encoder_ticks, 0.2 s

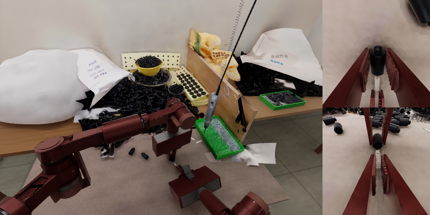R joints 126 -73 -126 -114 7 61 20, 516 -74 26, 79 35 -51, 42 -91 1, 6. L joints -3 107 -7 -49 -73 90 -92, 583 -42 19, -1 0 -100, 45 -89 0, 19. Base. Camera 179 1 641, 77 0 -64, 0 -100 0
3479,1213,618,749,2127,2746,2281,6,2009,3268,1970,1488,1213,3068,997,19,0,0,2048

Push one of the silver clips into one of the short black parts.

3480,1212,618,749,2128,2746,2281,0,2009,3268,1970,1488,1213,3067,997,12,0,0,2048
